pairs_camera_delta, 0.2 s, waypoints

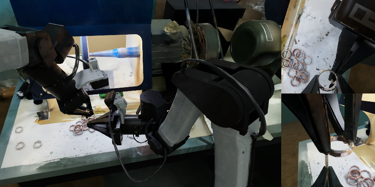R -139 89 567, -100 0 5, 4 -58 81, 2. L -145 44 544, 37 56 74, 48 56 -67, 22. Camera 564, 7 -73 -68

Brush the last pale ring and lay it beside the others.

R: position x=+7 y=-13 z=+12 rotation rx=+0.2 ry=+3.3 rz=+3.1 grip=-2 | L: position x=+2 y=+6 z=+0 rotation rx=-1.3 ry=+0.7 rz=-0.1 grip=-22
